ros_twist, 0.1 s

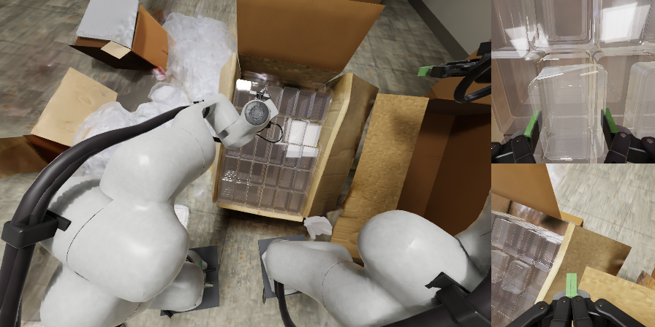R 467 -600 809, 74 17 -65, 22 -98 0, 0. L 576 -139 467, 54 -14 -83, -27 -96 -2, 73. Camera 74 -2 1110, 42 -10 -90, -12 -99 6

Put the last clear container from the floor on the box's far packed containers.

right_twist: {linear: {x: 0.000, y: 0.000, z: 0.000}, angular: {x: 0.00, y: 0.00, z: 0.00}}
right_gripper: {position: 0.000}
left_twist: {linear: {x: 0.000, y: 0.000, z: 0.000}, angular: {x: 0.00, y: 0.00, z: 0.00}}
left_gripper: {position: 0.033}
